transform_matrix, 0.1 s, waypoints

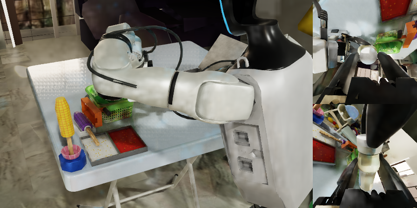R 357 -58 132, 87 48 -7, 33 -46 82, 43. L 330 -19 164, 33 -55 -77, 76 64 -14, 41. Camera -261 594 571, 58 -66 -48, -75 -66 0
right matrix: -0.365 0.327 0.872 0.357 0.743 -0.462 0.484 -0.058 0.561 0.824 -0.075 0.132; gripper: 0.043
left matrix: -0.567 0.756 0.325 0.330 0.537 0.639 -0.551 -0.019 -0.625 -0.138 -0.769 0.164; gripper: 0.041

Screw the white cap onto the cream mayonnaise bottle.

right matrix: -0.361 0.340 0.868 0.357 0.738 -0.466 0.489 -0.057 0.571 0.817 -0.083 0.132; gripper: 0.000
left matrix: -0.575 0.751 0.324 0.330 0.528 0.643 -0.554 -0.020 -0.625 -0.148 -0.767 0.165; gripper: 0.000
